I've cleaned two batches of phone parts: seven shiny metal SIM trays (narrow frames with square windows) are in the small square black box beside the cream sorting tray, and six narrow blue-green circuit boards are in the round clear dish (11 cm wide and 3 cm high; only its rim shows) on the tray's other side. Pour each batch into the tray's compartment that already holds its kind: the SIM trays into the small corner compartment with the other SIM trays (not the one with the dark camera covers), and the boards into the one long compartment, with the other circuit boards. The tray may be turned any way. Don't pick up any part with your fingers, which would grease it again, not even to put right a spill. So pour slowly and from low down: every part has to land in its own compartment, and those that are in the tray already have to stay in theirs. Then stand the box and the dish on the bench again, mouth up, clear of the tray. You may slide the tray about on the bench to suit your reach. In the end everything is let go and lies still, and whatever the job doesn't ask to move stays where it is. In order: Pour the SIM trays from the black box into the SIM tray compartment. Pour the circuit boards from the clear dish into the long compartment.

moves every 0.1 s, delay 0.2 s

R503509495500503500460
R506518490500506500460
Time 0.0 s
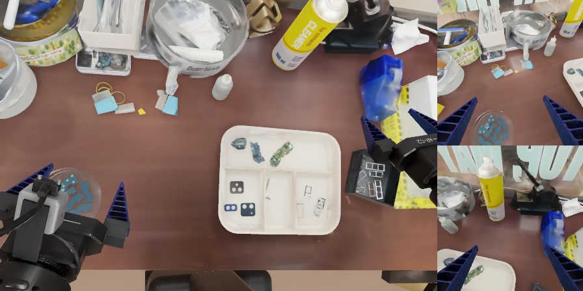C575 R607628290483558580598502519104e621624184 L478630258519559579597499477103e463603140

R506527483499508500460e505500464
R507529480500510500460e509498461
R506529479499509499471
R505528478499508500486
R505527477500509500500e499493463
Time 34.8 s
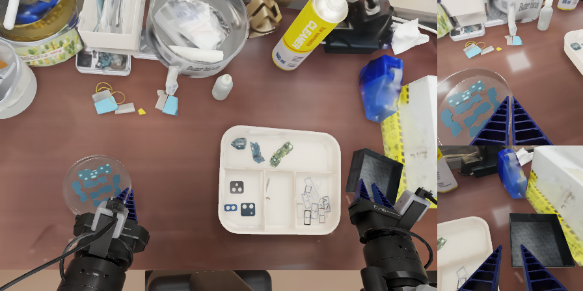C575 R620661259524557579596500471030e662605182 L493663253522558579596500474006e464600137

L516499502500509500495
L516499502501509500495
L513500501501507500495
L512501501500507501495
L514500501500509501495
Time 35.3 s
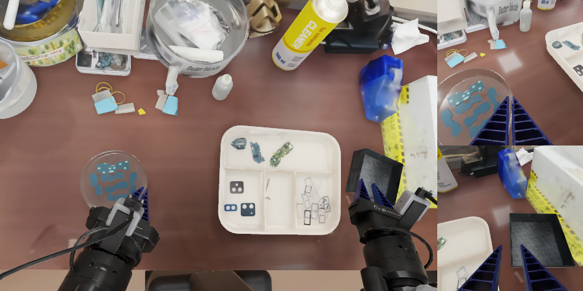C575 R620661259524557579596500471030e662605182 L500663253533557575592499461006e457598142

L516499502500510500495
L516500501500509500495
L512500501500507501495
L512500501500507500495
L514500501500508500495
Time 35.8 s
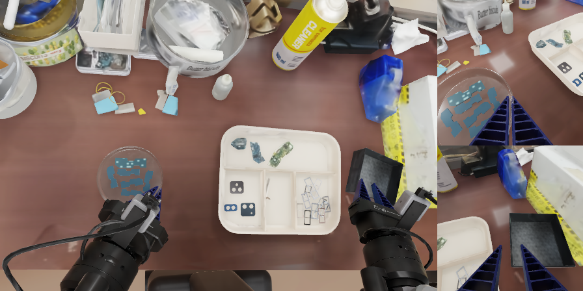C575 R620661259524557579596500471030e662605182 L507663253543557570585500448006e451595150

L515501501500509501495
L516500501501509501495
L512500502501507500495
L512500501500507500495
L513501501500509501495
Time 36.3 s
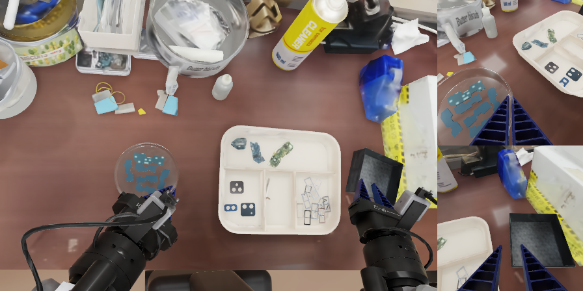C575 R620661259524557579596500471030e662605182 L514662254552557564578500437006e446592159

L515500501500509501495
L514500501500509501495
L512500501500507500495
L511500502499506500495
L513499501498507500495
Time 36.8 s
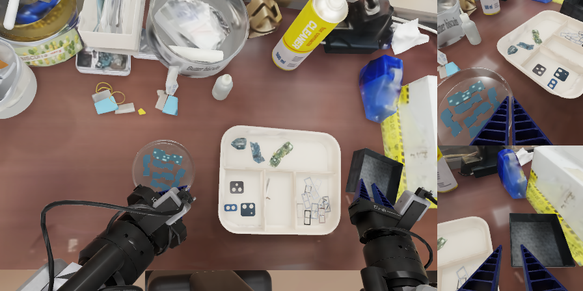C575 R620661259524557579596500471030e662605182 L521662254560557556568499427006e443589169

L514497501497507500495
L514498501497507500495
L514498501497507500495
L508499502499505501495e501500511
L508498501497504501495e503503508
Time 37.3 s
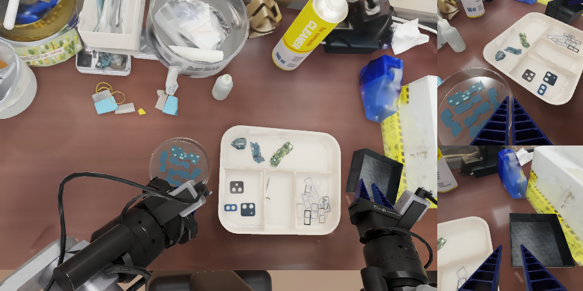C575 R620661259524557579596500471030e662605182 L528661254567559546560494420006e442586180

L511496500494503500495
L514493503495503500495
L514493503495503500495
L514493502494504499495
L509496502496503500495
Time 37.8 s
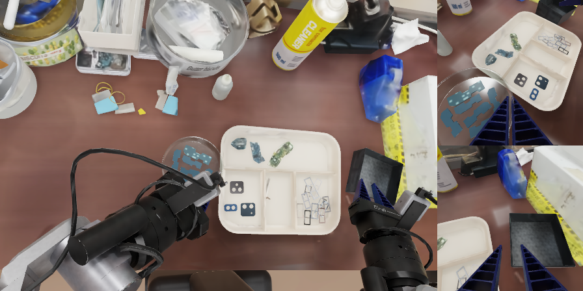C575 R620661259524557579596500471030e662605182 L533660254569562536554488417006e443587186

L508497502496501501495
L511496500493501500495
L513493501492501500495
L512493502492501500495
L510495502494501500495
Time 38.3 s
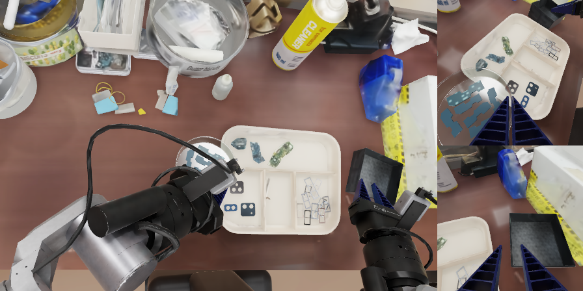C575 R620661259524557579596500471030e662605182 L539657254571566527552478417006e445588193

L510495502493500500495
L511495500491499500495
L513493502491499500495
L512494501492500500495
L512493502492499500495
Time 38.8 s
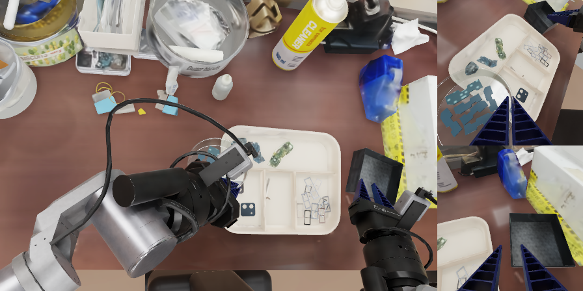C575 R620661259524557579596500471030e662605182 L545654254571568517552466422006e449589200

L512494501490498500495
L513494502490498499495
L509496502492498500495
L509496501492498500495
L512495501490498499495
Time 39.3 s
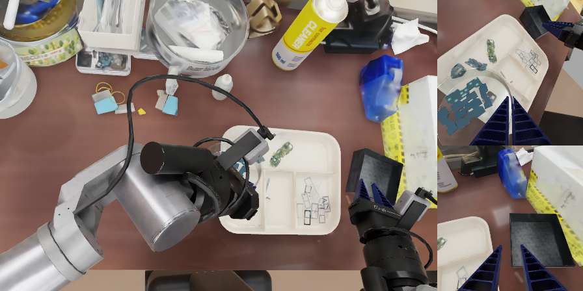C575 R620661259524557579596500471030e662605182 L551651255571570508554453431006e454590208

L513494501489497499495
L508496502493498500495
L509497501493499500495
L511497501490498499495
L513496502490498499495
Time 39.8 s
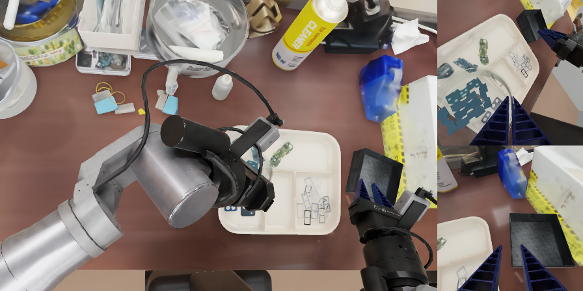C575 R620661259524557579596500471030e662605182 L557648255572569500556442442006e459591214

L509498502492498500495
L508498501493499500495
L508499500493500499495
L509498501494500499495e513506506
L507499501494500500495
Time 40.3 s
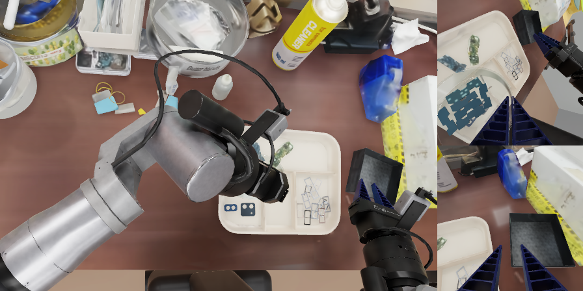C575 R620661259524557579596500471030e662605182 L562647255573567491557432453006e465592218

L507498502495499499495
L506498502495499499495
L503498501497500500495
L503499502498500500495
L504499501497500500495
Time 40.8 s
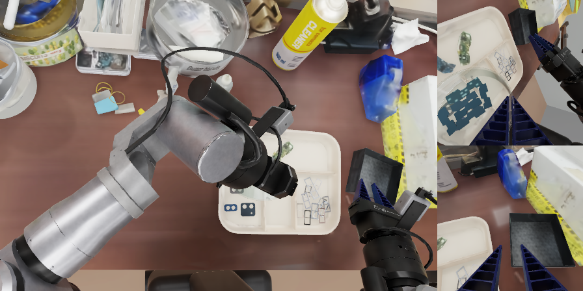C575 R620661259524557579596500471030e662605182 L566646255574565485556427461006e470594221

L505499501497500500495
L504499501497501500495
L504500500497501500495
L504500500497501500495
L504500500497501500495
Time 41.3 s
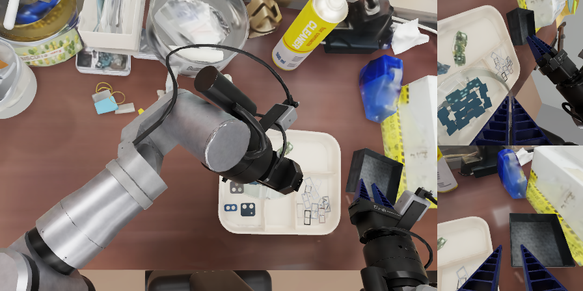C575 R620661259524557579596500471030e662605182 L568646255575564482555425464006e474594223

L504500501497501500495
L504500500497500500495
L504500500497500500495
L504500500497501500495
L504500500498501500495
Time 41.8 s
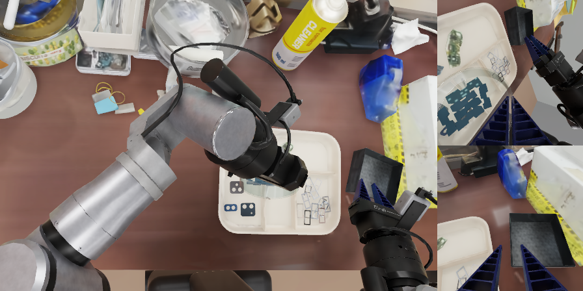C575 R620661259524557579596500471030e662605182 L571645255575562478555422469006e477594225

L502500500
hold
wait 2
L502500503498497500495
L504499506496493499495
L507499510495489499495
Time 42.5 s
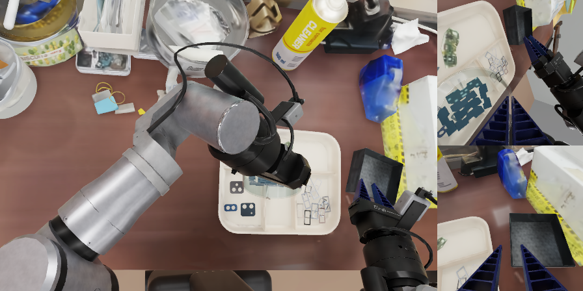C575 R620661259524557579596500471030e662605182 L572645256575561476555422471006e479594226

L507500512494486498495
L505500510496489498495
L503500510495489498495
L504499514494486498495
L502500511495489498495
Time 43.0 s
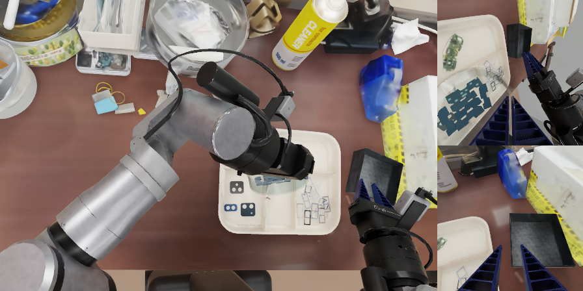C575 R620661259524557579596500471030e662605182 L575645260580558485557418489006e478596224

L501500510496490498495
L501500514494486497495
L500501510496489497495
L499501510496490497495
L499500514494487496495
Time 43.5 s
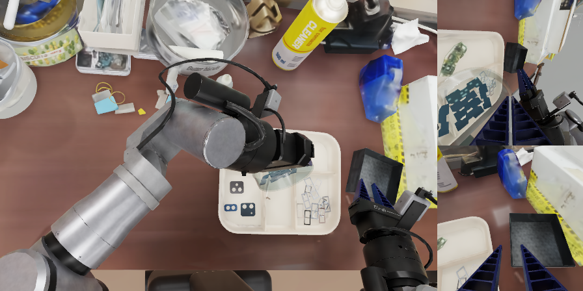C575 R620661259524557579596500471030e662605182 L577645267584553498553416509006e476598221

L498500511496490497495
L496501510496489496495
L496500513494486494495e497512485
L496502509496490496495
L496500509496490495495
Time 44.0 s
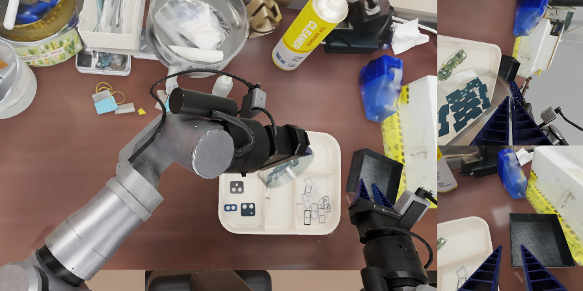C575 R620661259524557579596500471030e662605182 L577645273587548511544414527006e474601217

L494500513495487493495
L495502508496491496495
L495500507497491496495
L493499510496489493495
L489502509495487492495
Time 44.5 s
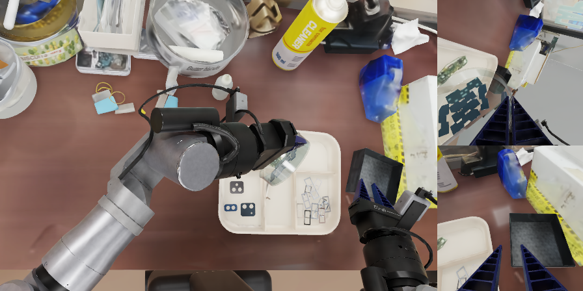C575 R620661259524557579596500471030e662605182 L575645278588542524530414540006e473606211

L490501510495487492495
L490500508496489492495
L489500508496489492495
L487501507497489492495
L487501506497490491495
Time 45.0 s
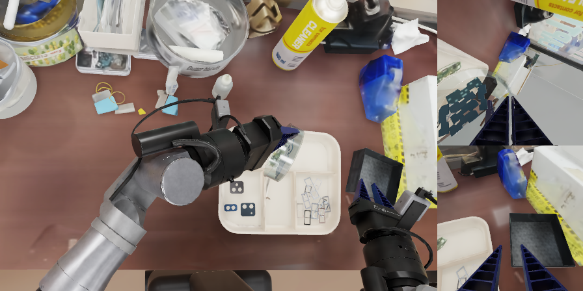C575 R620661259524557579596500471030e662605182 L570645282586532539509415551006e472610203

L491501504498494495495
L491502504498495496495
L489500504499495494495
L489503503498494494495
L489503503498495495495
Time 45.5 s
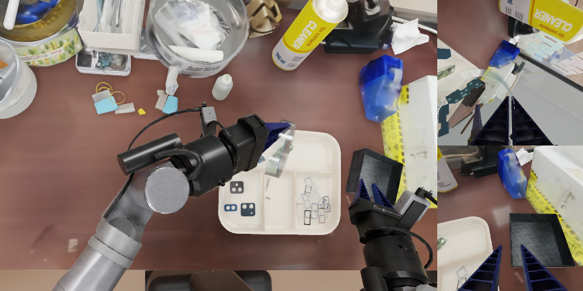C575 R620661259524557579596500471030e662605182 L566644285584524549492417555006e474614196

L490502502499495495495
L490503502499496495495
L492503501499497496495
L492502502499497496495
L493502501499497496495
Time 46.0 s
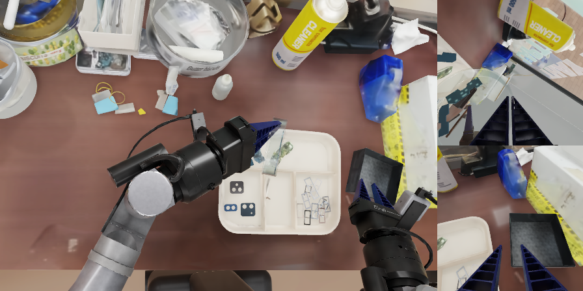C575 R620661259524557579596500471030e662605182 L561645286582517554480419555006e477618191

L493503501498497496495
L494502501499497496495
L496502501500498498495
L496503500499498498495
L494502500499498496495
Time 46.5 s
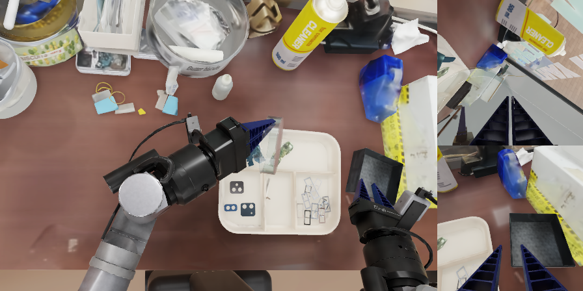C575 R620661259524557579596500471030e662605182 L559646287581512558472422556006e480620188

L494503500499498496495
L493503501499498496495
L495502500499498497495
L495503500499498497495
L495503500500499496495
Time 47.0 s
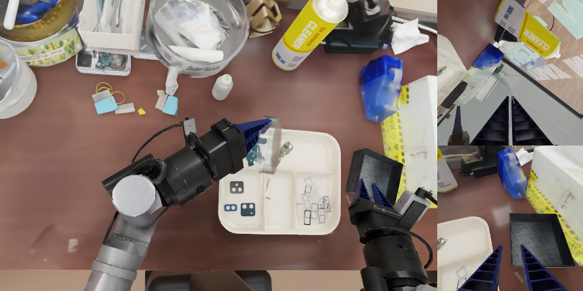C575 R620661259524557579596500471030e662605182 L557646287580508560466424556006e483621187

L494503501499499496495
L494503502499499496495
L496501501500499496495
L497502501
L498501501
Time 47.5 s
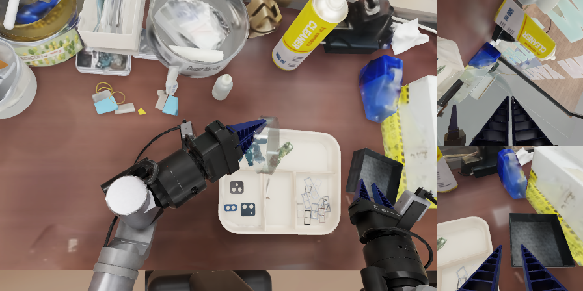C575 R620661259524557579596500471030e662605182 L555647287579503561460428556006e485622186

hold
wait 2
L494497501500498504495
L488495500501497507495
L491497498501498505495
L492499498500498506495
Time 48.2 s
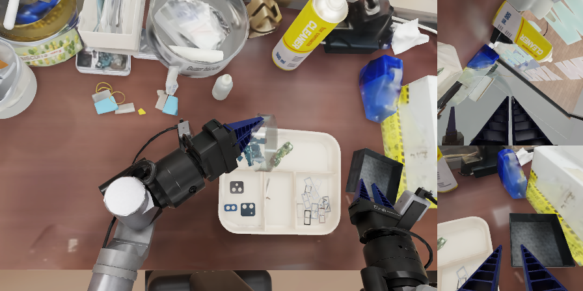C575 R620661259524557579596500471030e662605182 L553646288578505563460427555006e484622185

L489499498500498508495
L486497498501497509495
L488497497500497509495
L493498497500499506495
L492498497500499506495
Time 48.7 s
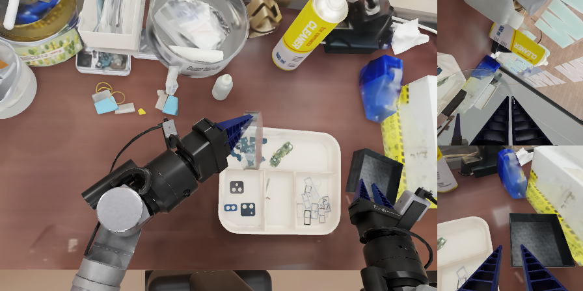C575 R620661259524557579596500471030e662605182 L547645288573514567467421552006e475619182

L488499497500498508495
L486497497500498510495
L488498496500498510495
L495497498501499506495
L495498497500499506495
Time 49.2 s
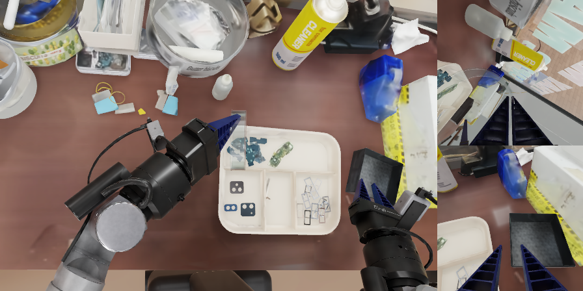C575 R620661259524557579596500471030e662605182 L540644288567524570477417551006e463612182

L489499497500498508495
L487497497501499510495
L490499495500500510495e469433547
L488500495499500512495e481443538
L488501494499500512495
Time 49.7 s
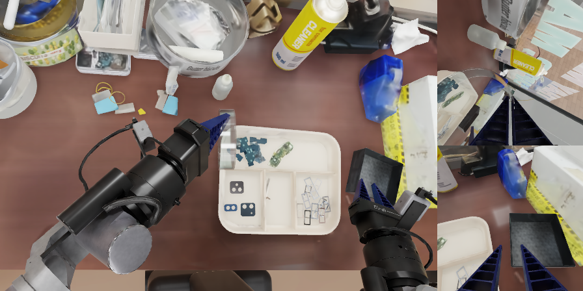C575 R620661259524557579596500471030e662605182 L534642287561532572486414549006e449594191

L488499494499500510495
L487499496500499510495
L487499496500500510495
L487499495499500510495
L486498496500500510495
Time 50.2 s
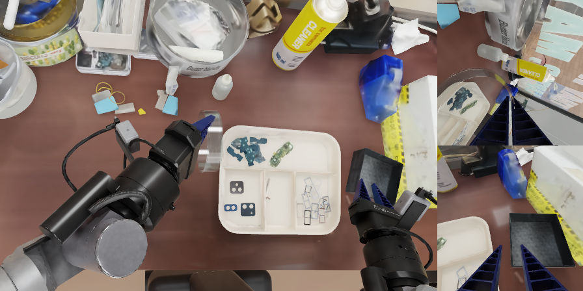C575 R620661259524557579596500471030e662605182 L527642286553544573502414550006e444574203

L488499495500500510495
L487500495499501510495
L487499494499501510495
L485499495500501511495
L487500495500501510495
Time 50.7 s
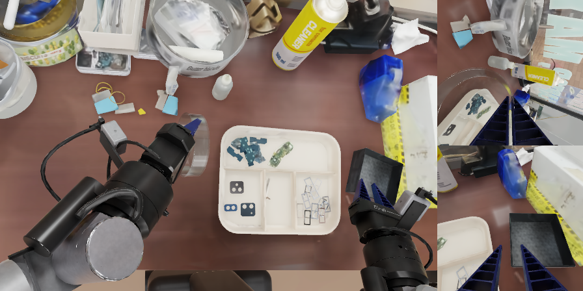C575 R620661259524557579596500471030e662605182 L520642284544553572518416551006e443563206

L487501495500502509495
L487502494499502510495
L485502493499502511495
L488500495500502509495
L487502494500502509495
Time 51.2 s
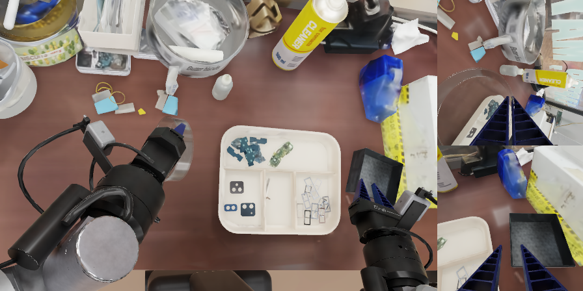C575 R620661259524557579596500471030e662605182 L514642281536561571535421550006e443555206

L487503493500503510495
L486504493500503510495
L488503494500503509495
L488503494501503509495
L488504493501504509495e497500494
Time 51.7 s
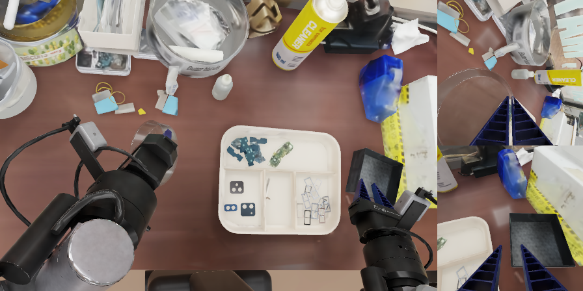C575 R620661259524557579596500471030e662605182 L507644278528566569551428548006e443551206

L487505492500504510495e496501493
L489504493500503508495
L490504493501504508495
L487506491501504509495
L487506492501504510495
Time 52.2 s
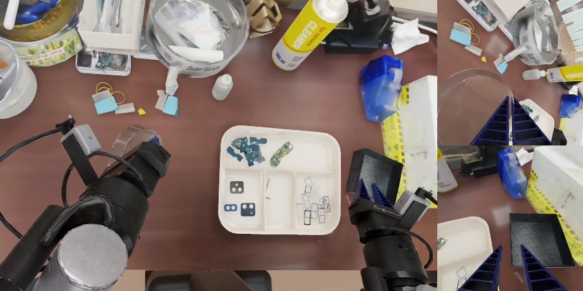C575 R620661259524557579596500471030e662605182 L502645275522569569565437542006e442550204

L489505493501504508495
L490506492501504508495e496505492
L489507491502505509495e495507491
L489507490501504508495
L489506491501504508495
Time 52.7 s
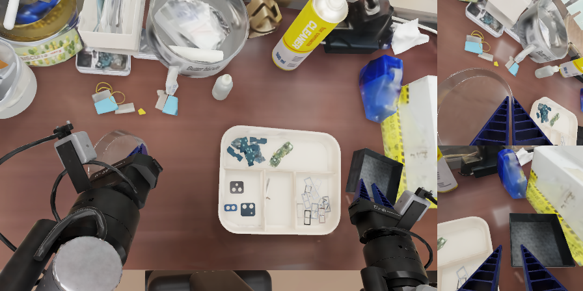C575 R620661259524557579596500471030e662605182 L496648271517570569578448534006e441550202

L489507491502504508495
L489509490502504509495
L488510488501504509495e496509491
L490509489501504508495e495510489
L489508490502503508495
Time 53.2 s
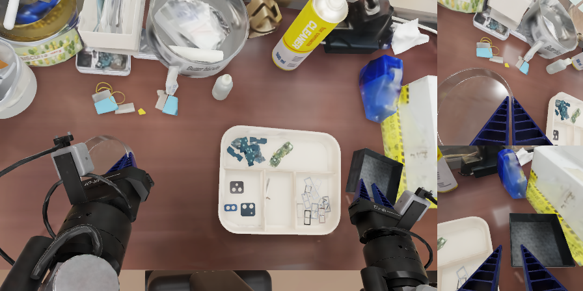C575 R620661259524557579596500471030e662605182 L491651268512570571588459525006e440552200

L490508490503504508495
L491509488502504508495
L489510487502503508495
L493507491501502505495
L493509491501502505495e498510492
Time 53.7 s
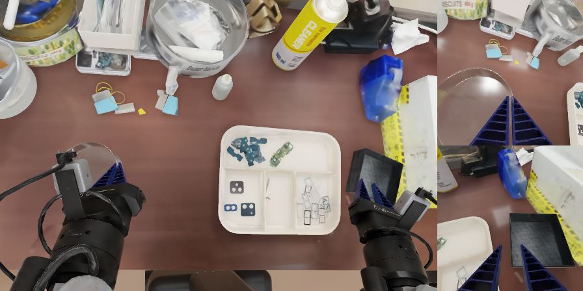C575 R620661259524557579596500471030e662605182 L486654263507567574594471517006e439556197

L491508491502503507495e497512491
L490510488502502508495
L490509489503502508495
L492509490502502506495
L491510489502502506495
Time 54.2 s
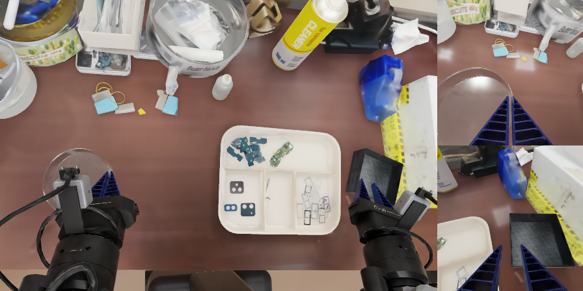C575 R620661259524557579596500471030e662605182 L483658260503564577598482511006e438561194

L492510490503502507495
L491512487502501508495
L491511488502501508495
L492510490502501507495e500515492
L494511492501501504495e500513491
